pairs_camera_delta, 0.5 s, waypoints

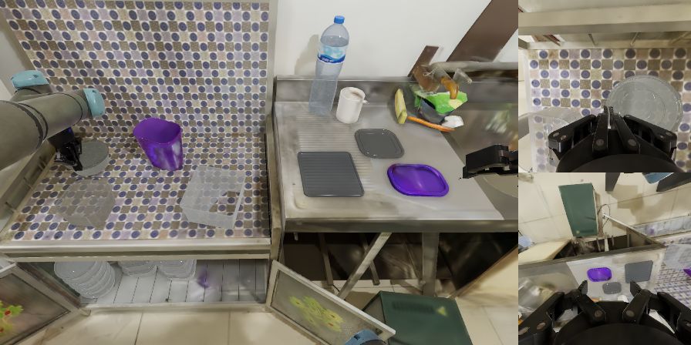R 400 7 483, 4 24 97, -99 -13 7, 88. L -622 -21 963, 0 74 67, -3 -67 74, 5. Camera 773, 2 -68 -73

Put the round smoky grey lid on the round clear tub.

L: position x=+0 y=-4 z=-3 rotation rx=+0.4 ry=-0.1 rz=+0.1 grip=-5
